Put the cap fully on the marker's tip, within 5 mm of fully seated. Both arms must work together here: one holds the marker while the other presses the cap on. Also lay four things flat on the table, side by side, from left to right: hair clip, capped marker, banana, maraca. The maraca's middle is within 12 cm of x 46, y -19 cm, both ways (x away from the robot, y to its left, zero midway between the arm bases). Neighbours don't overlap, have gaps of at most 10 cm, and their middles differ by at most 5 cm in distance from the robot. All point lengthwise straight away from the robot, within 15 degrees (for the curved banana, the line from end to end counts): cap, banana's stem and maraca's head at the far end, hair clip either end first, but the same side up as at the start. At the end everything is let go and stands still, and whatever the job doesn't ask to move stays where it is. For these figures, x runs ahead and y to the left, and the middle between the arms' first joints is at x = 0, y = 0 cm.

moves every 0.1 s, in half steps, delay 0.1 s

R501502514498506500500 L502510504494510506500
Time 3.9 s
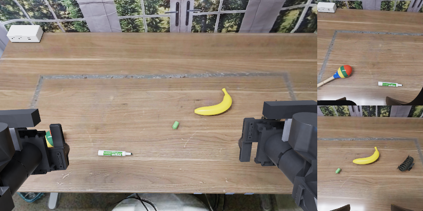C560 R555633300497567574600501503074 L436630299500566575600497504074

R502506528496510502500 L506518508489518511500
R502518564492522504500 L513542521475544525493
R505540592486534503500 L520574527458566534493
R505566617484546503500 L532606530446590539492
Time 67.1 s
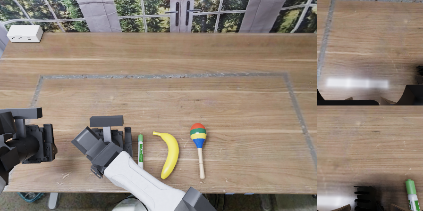C560 R459688314498576565600500504072 L416663309501583556600497503050

hold
R498468502504500502500
R496438504510500507500
R496400504518500507500
R496362504525500510500
R517336511533500510500
R541326518538502506500
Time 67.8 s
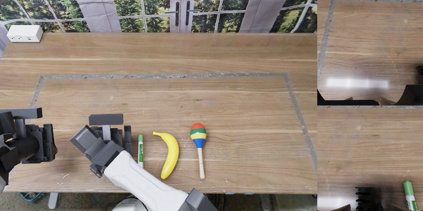C560 R459682315496574567600502503072 L416663309501583556600497503050

R589354527528502502500
R622388537518504497500
R662422542506504492500
R676438538498502492500
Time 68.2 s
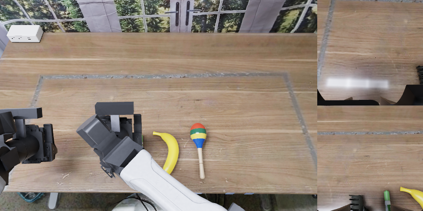C560 R472663318497567574600503502072 L416663309501583556600497503050

R671442516494496494500
R658440497494492498500
R654444475494488498500
R655452461494486498500
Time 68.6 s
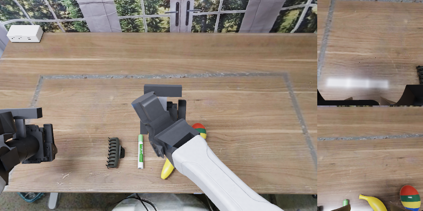C560 R502657324503571571600499496072 L416663309501583556600497503050

R655464445492486498500
R652472435492486500500
R647482420494486500500
R640490406494484500500
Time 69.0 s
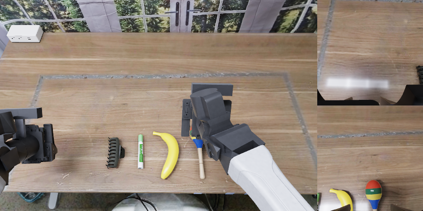C560 R530652318503574567600499496072 L416663309501583556600497503050

R626504395492484500500
R613516390492482500500
R578526406492482500500
R547532423490482499500
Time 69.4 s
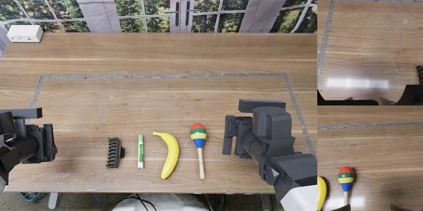C560 R554651304503576565600500495072 L416663309501583556600497503050

R513522453494484500500
R496514470496486500500
R493506478498490500500
R497504482500492498500
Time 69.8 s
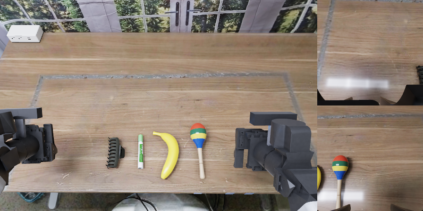C560 R558654299499578562600501500072 L416663309501583556600497503050

R499502482500494498500
R499502482
R501502484
R501502490
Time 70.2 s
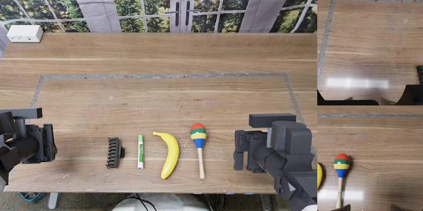C560 R557654298498578563600500503072 L416664309501583556600497503050

R500504494
R500504498
hold
hold
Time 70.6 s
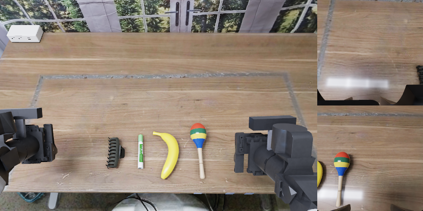C560 R558655297498578562600500504072 L416664309501583556600497503050

hold
hold
hold
hold
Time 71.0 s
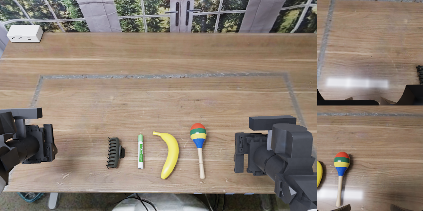C560 R558655297498578562600500504072 L416664309501583556600497503050

hold
hold
hold
hold
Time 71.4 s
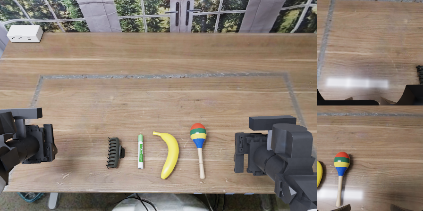C560 R558655297498578562600500504072 L416664309501583556600497503050

hold
hold
hold
hold
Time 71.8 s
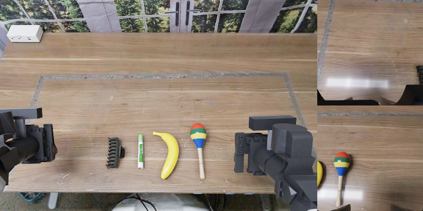C560 R558655297498578562600500504072 L416664309501583556600497503050

done
